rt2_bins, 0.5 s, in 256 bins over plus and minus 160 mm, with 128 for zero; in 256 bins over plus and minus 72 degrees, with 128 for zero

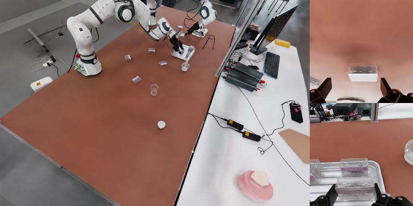R 580 103 52, 77 -2 -64, -3 -100 -1, 67. L 494 493 46, -67 -2 -74, 6 -100 -4, 89. Camera 860 -1152 860, -22 55 -81, 89 46 7

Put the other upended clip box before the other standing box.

0 128 128 128 128 129 128 177 128 128 128 128 128 128 1
